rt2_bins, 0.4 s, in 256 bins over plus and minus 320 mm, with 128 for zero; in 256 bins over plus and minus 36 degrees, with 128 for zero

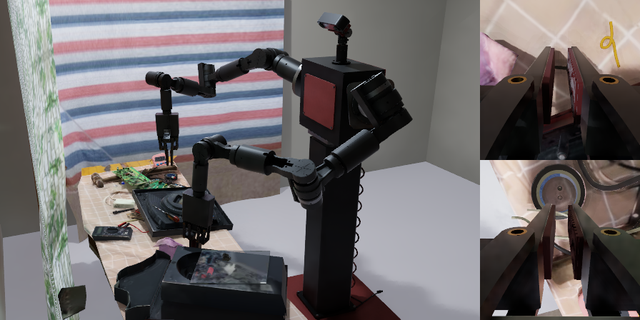R 492 -443 76, -1 1 -100, 94 -34 -1, 10. L 570 249 7, 7 -7 -100, -68 73 -9, 11. Camera 936 1676 867, -32 -88 -34, -94 34 0

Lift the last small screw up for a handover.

0 128 128 128 128 128 128 218 123 124 127 128 128 128 238
